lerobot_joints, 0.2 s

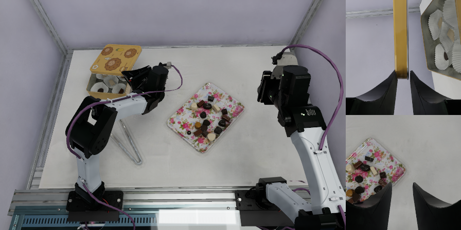R joints 4 56 61 -34 2 4, 308 -287 264, 87 2 -49, 1 -100 -4, 30. L joints -33 112 69 15 -64 62, 457 204 166, 82 54 -20, -15 -13 -98, 17. Camera -171 0 948, 49 2 -87, 0 -100 -2
{"right_j1.pos": 4.1, "right_j2.pos": 56.2, "right_j3.pos": 60.7, "right_j4.pos": -33.6, "right_j5.pos": 2.2, "right_j6.pos": 3.7, "right_grip.pos": 34, "left_j1.pos": -33.3, "left_j2.pos": 112.3, "left_j3.pos": 68.9, "left_j4.pos": 15.3, "left_j5.pos": -64.1, "left_j6.pos": 62.2, "left_grip.pos": 20}

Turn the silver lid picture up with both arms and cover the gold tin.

{"right_j1.pos": 3.9, "right_j2.pos": 56.0, "right_j3.pos": 61.2, "right_j4.pos": -36.2, "right_j5.pos": 3.0, "right_j6.pos": 2.1, "right_grip.pos": 35, "left_j1.pos": -30.0, "left_j2.pos": 115.6, "left_j3.pos": 67.7, "left_j4.pos": 14.4, "left_j5.pos": -69.7, "left_j6.pos": 60.0, "left_grip.pos": 0}
